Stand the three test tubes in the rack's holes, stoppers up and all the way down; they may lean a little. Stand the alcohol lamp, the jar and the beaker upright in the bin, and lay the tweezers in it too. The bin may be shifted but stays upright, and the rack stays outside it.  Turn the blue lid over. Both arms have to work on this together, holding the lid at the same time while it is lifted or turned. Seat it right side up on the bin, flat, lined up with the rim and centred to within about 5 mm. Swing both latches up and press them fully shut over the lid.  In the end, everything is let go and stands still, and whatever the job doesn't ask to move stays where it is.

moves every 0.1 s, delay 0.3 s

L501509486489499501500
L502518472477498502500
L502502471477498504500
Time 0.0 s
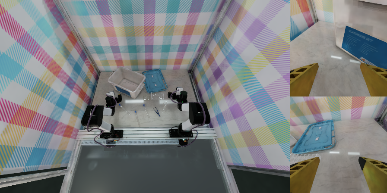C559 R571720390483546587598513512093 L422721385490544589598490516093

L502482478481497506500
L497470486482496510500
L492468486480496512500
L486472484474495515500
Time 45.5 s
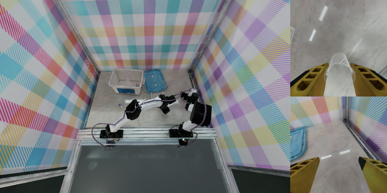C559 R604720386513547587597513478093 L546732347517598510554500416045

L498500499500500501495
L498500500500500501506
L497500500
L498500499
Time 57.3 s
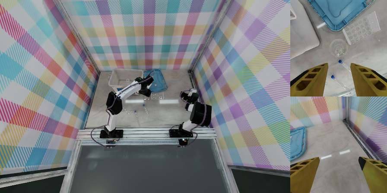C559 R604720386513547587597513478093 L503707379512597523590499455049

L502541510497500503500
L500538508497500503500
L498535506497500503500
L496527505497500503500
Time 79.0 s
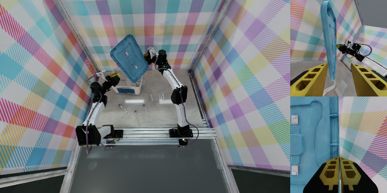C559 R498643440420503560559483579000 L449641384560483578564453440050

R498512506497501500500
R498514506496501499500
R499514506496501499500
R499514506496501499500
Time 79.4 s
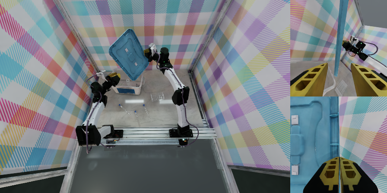C559 R498634437419496559558478578000 L449641384560483578564453440050

R499514506496501499500
R499513506496501499500
R499513506496501499500
R499513506496501499500
R499511506497501499500
R499510505
R499507504
R499502502
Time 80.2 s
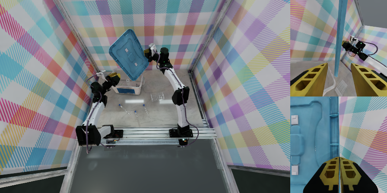C559 R498635437420497559559479578000 L449641384560483578564453440050

R500497500
R500494498
R500493498
R500493498
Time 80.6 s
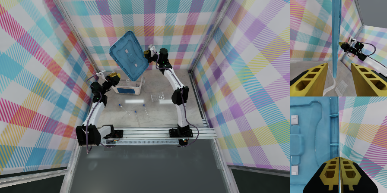C559 R498639439420500560559481579000 L449641384560483578564453440050

R500493498
R500494498
R501496499
R501497499
R501496499
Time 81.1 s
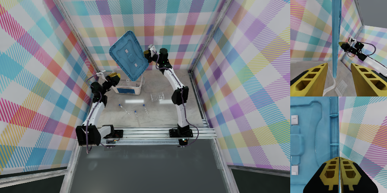C559 R498639439420499560559481579000 L449641384560483578564453440050

R501497499 L502497511504500502500
R501497499 L503493522508500503500
R500497499 L508494534507500503500
R501497499 L513492539507499503500
R501497499 L520484533508500503500
R500497499 L522478528509500502500
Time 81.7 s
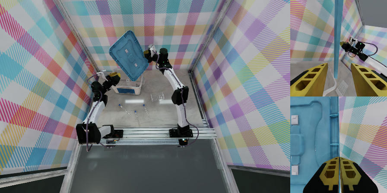C559 R498639439420499560559481578000 L449642388560483578564452440050

R500497499 L520478522508501502500
R501498499 L519481519507501502500
R500498499 L512487513506500502500
R500498499 L507492509505500502500
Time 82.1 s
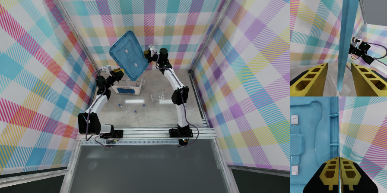C559 R498638439420499560559481578000 L455642398562483577564454438050

L503495507504499502500
L502496506504499502500
L502496506504500501500
L503496506504500501500
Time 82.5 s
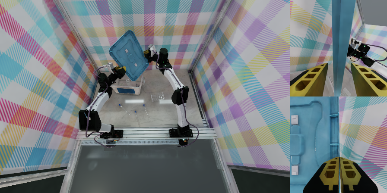C559 R498638439420499560559480578000 L459639400563481576563456436050

L503495504503500501500
L502494501503500501500
L501494499
L500497499
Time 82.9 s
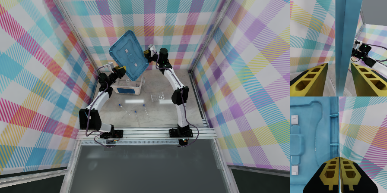C559 R498638439420499560559480578000 L459639402562481576564457436050

hold
hold
hold
hold
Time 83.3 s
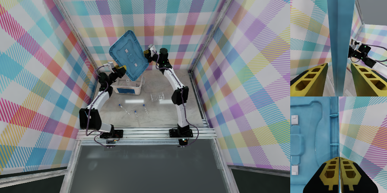C559 R498638439420499560559480578000 L459638402563479575564459435050

L500501500499500500460
L500501500499500500460
L500501501499500500470
L501501500499501499486
R501494499502500502500 L501501499500501500487
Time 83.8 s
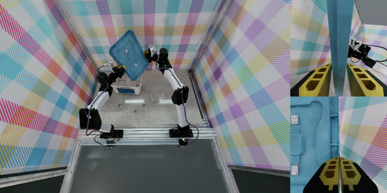C559 R498638439420499560559480578000 L459638402562479575564459435023

R501489499504500503500 L502501499501501501487
R501481498508500506500 L503500498503502504490
R502474497512500509500 L503500498505502507490
R503472496515500513500 L502501499508502511490
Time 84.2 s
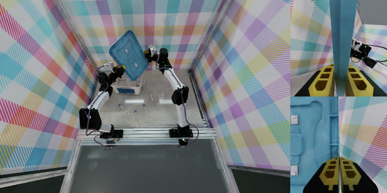C559 R498638439420498560559480578001 L459637402562479576565460435015

R504475495517500517500 L502504500509502514490
R505481495517500519500 L502507501510503517490
R506481493518500521500 L503506501512504519490
R505483494519501522500 L502504502514504520490
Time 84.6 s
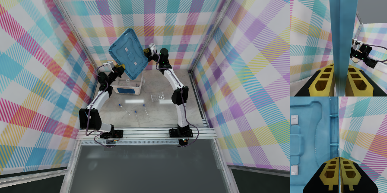C559 R497634439420486558560476577001 L459635401562476575569471433014

R503491496518500523500 L500506503514503521490
R499504502514499522500 L498511505511502521490
R496516507510498520500 L496515508508501519490
R495518509506498517500 L496514509505501516490
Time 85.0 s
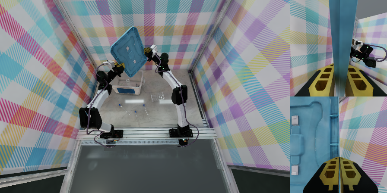C559 R499628437424462554564472571000 L460630401567473569571496430014

R494515509505498514500 L496509507505501513490
R494511506504499510500 L497505504503501510490
R493511506502499508500 L497505503501501507490
R493515506498499505500 L497508503498501504490
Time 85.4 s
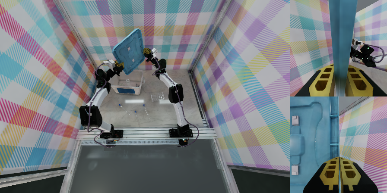C559 R497631440431445548568474569000 L459631403570476567571515431014

R493518508496499503500 L497511504496501502490
R493520509495498502514 L497512505495501501490
R493520509495498502512 L496513505494501501490
R492521509495499501509 L496512505494501501490
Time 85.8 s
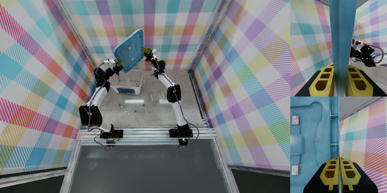C559 R497629439434439544569473567000 L459629402572475565570523432014

R491528515492500499500 L498507501497501501490
R492533520490501498500 L500499497
R495530520490501498500 L502495495
R499518511496501499500 L503493494503502501490
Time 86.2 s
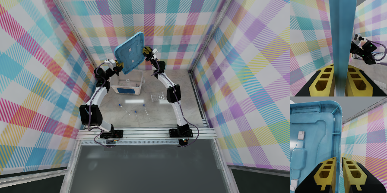C559 R497626436435435540569473568012 L457633405572481567570518431014

R502504500501500501500 L504493494504502501490
R509507492 L504493494504502501490
R515514487502499500500 L504493494503502501490
R518529487497499495500 L504493494503502500490
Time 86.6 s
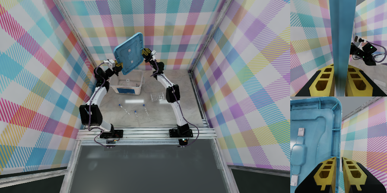C559 R496631438435437542569475568012 L456634405571481568571517432013

R522521481497499492500 L503493495503501500490
R524515472494498488500 L500492498506498502490
R524513466492497485500 L496492503508493504490
R524520458487496483500 L490498506512485508490
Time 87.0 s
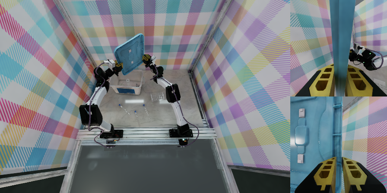C559 R497653440432447550567482572012 L457634405572481567569519431013

R522529456483496481500 L485504509515477512490
R519539452480496480500 L481513509517471517490
R518544452480496480500 L478522508517466520490
R518539454483496482500 L476526507517465523490
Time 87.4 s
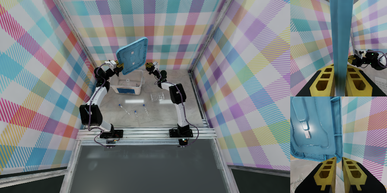C559 R504670432424472559563491577012 L459633404573480565568531433013

R519532457486496484500 L475528507516464525490
R516515464493497489500 L473528507516464527490
R513501471498497492500 L472527506515464529490
R508486480504496496500 L472525505514465530490
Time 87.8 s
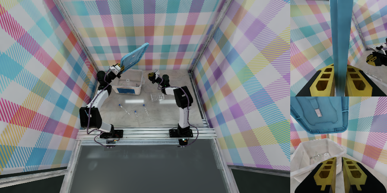C559 R508689420421502561561502579012 L458640403564482575571552452013

R506477487507496498500 L471523503514465532490
R505472490509496500500 L471524501512466533490
R505470490509497500500 L470525500510466534490
R505469490510497500500 L469526499508467534490
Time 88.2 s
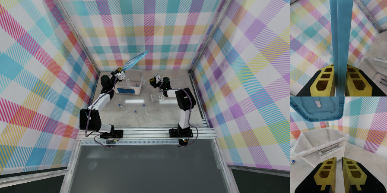C559 R511699413421516560561507579012 L457651403549487586558579479013

R505469490510497500500 L469527499506467535490
R504470492509497501500 L471530497504470533490
R502477495507498501500 L475531496501473531490
R501488497504498501500 L480527495500479524490
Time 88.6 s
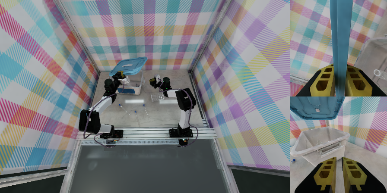C559 R511698412421516559561506579012 L455659403535493593535593494013

R500497499 L484522495500483518490
L483514497500486511490
L482508498501488507490
L482503500501489504490
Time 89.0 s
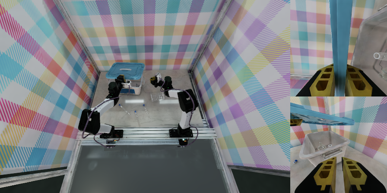C559 R512692411419512558559501581012 L454670401522501598506600497013

L483503499501490503490
L484503499501491502490
R500502501 L484503499501491501490
R500503501 L486502499501492501490
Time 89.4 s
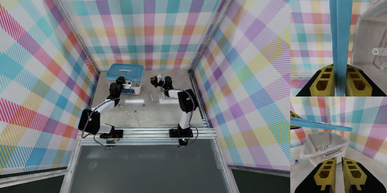C559 R512691411419511558558500581012 L454671401520502598502600497013

R500503501 L489499500501494500490
R500503501 L492497500502496500490
R500503501 L495496500
R500503501 L497497499
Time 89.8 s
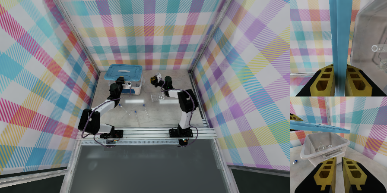C559 R512691411419511558558500581012 L451673401515503599500600497013

R500503501
R500503501
R500503501
R500503500
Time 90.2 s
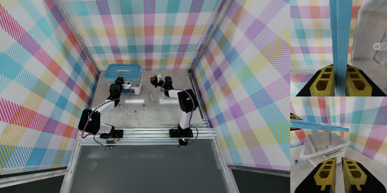C559 R512691411419511558558500581012 L450672401512501599500600499013

R500503500
R500503500
R500502500
R500502500
R500502500 L506505505500503499490
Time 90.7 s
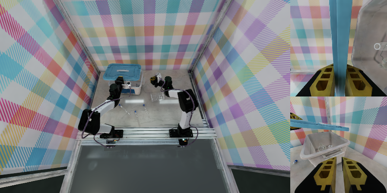C559 R512691411419511558558500581012 L450672401512501599500600499013

R500502500 L512508509501506499490
R500502500 L513518513498506500490
R500502500 L513531518495506501490
R500502500 L510530515494505501490
R500502500 L507520511496503500490
R500502500 L504508507
R500502500 L503505506
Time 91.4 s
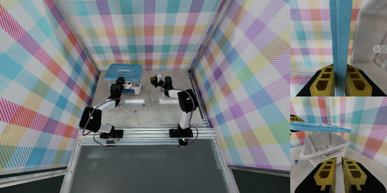C559 R512691411419511558558500581012 L453677403516503599500600497013

L502506506
L502507506
L502507506
L501505505
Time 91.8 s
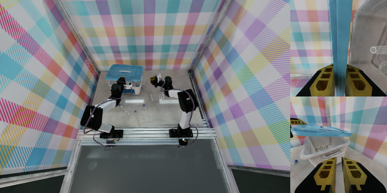C559 R512691411419511558558500581012 L453677404516502599500600498013

L500500503
L500496502
L500494502
L500494501
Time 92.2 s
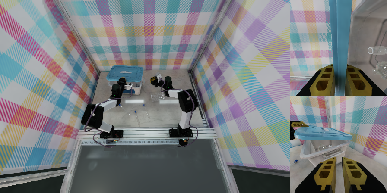C559 R512691411419511558558500581012 L454680404517505598499600495013

L500495501
L500496501
L500498501
hold
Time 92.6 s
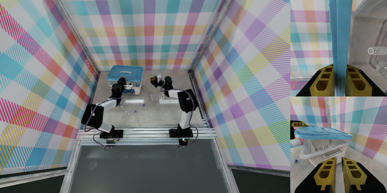C559 R512691411419511558558500581012 L454679405518504598500600496012

hold
hold
hold
L500502500501500500490
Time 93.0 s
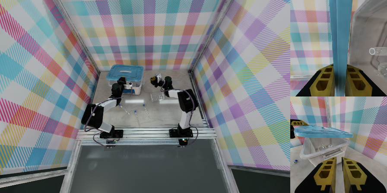C559 R512691411419511558558500581012 L454679405518504598500600496012

L500503499502500500490
L500508499
L499513498
L499519497
L499523495497500501490
L498525492496500502490
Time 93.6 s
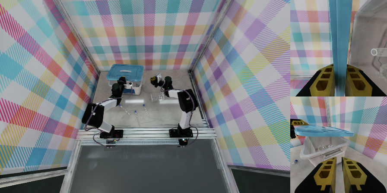C559 R512691411419511558558500581012 L454678406518500598501600500012

L498524490495500502490
L498521488496500502490
L498519487496500501490
L498517485497500501490
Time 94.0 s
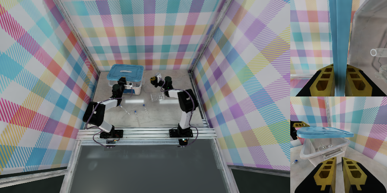C559 R512691411419511558558500581012 L454681406517500598501600499012

L498515483497500501490
L499507485499500501515
L499499487501500500515
L499503487501500500513
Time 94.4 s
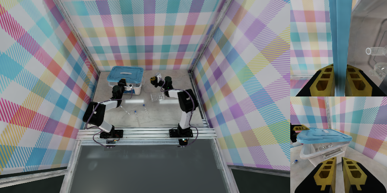C559 R512691411419511558558500581012 L453685404517503598500600496012

L499512486
L499519483497500501500
L499521482495500502500
L498521479495500502500
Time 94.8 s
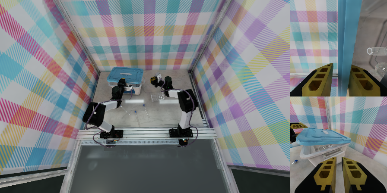C559 R512691411419511558558500581012 L453683403517499598502600501026

L497520477495499502500
L498520475495499502500
L499521475495499502500
L498521473494499502500
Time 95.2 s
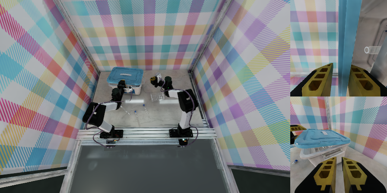C559 R512691411419511558558500581012 L452686400517500598501600500026

L496521470494499502500
L497515466495499502500
L498512464496500501500
L499514472496500502500
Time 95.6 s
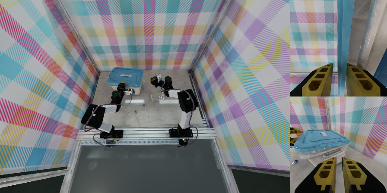C559 R512691411419511558558500581012 L452689394518501598501600499026

L498519481494499502500
L498526489492499503500
L499528490491499503500
L499528490491499503500
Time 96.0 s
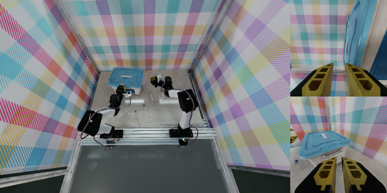C559 R512691411419511558558500581012 L451685388519496598503600503026

L499527490491499503500
L499523492492499503500
L499515496494499502500
L499509498496499502500
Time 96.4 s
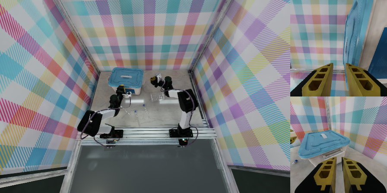C559 R512691411419511558558500581012 L451688386519499598502600501026

L500507499497500501500
L500505499
L500502500
hold
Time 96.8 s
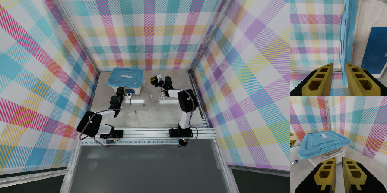C559 R512691411419511558558500581012 L451690385518503598500600497026

hold
hold
hold
hold
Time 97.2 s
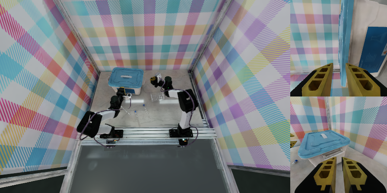C559 R512691411419511558558500581012 L451692385518505598500600495026

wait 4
R494498498503503501488 L500512498489503493474
R489495497506505503488 L498525496477507486474
R478501487505503503500 L480502500479505476491
R466505479505500503500 L463474505484501469500
R466507476504498503500 L463460507488502464500
R471507479503498502500 L472462504488506460500
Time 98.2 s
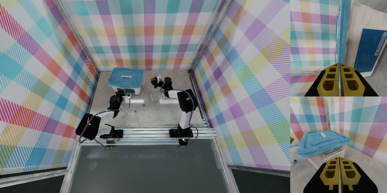C559 R511693410421511560560501580000 L449694384520513597507599486000

R485499490504501502500 L477480506485510458500
R493491498505502503500 L476490508482512455500
R498487502505502503500 L474496513481514454500
R498488502505502503500 L474502516481516453500
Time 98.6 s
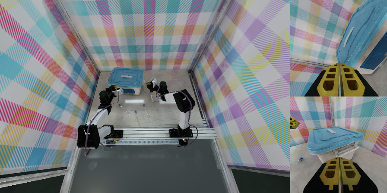C559 R501700401418513556556502583000 L432679386521513597544587479000

R498489501505501502500 L475507518481519453500
R498489501505501502500 L475506517483520453500
R498491500504501502500 L471503522487521458500
R497493500503501502500 L467501526491521463500
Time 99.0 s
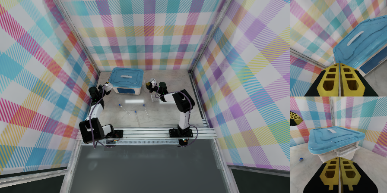C559 R501699401418512557557502582000 L420679391531516594573560466000

R498496499 L471505529494522471500
L477509528496522477500
L488513525499522484500
R500502500 L493516523500520488500
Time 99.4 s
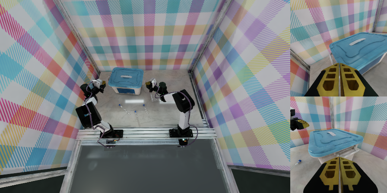C559 R500697402419508558558499581000 L405683401551511585584514448000

R500502500 L496522522499517492500
R500502500 L496527522499513494500
R500502500 L498520515499509496500
R500502500 L500515508499506498500
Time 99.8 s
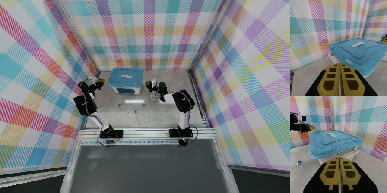C559 R500696402419507558558499581000 L402688408565504576576502435000

R500502500 L501508503499504499500
L501505503
L500507504
L500508504
